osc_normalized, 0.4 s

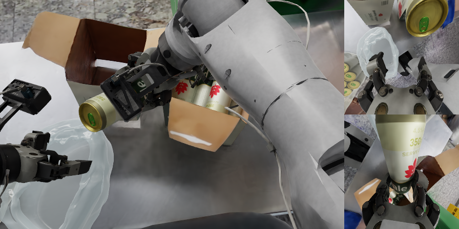R 448 52 317, -10 60 -80, 84 48 26, 58. L 341 172 332, 23 -49 -84, -48 -81 34, 87. Camera 180 7 912, 35 -4 -94, -12 -99 0

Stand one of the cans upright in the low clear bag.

[-0.058, 0.098, -0.061, 0.155, 0.077, -0.125, 0.48, 0.000, 0.000, 0.000, 0.000, 0.000, 0.000, -0.42]
